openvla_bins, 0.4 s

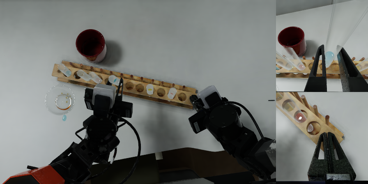R 149 19 846, -41 -52 75, 85 -52 10, 0. L -52 -24 753, 20 -86 46, 98 19 -8, 17. Camera 935, 0 -17 -99

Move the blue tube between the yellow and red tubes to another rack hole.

128 128 128 128 128 128 0 157 145 127 145 134 127 7
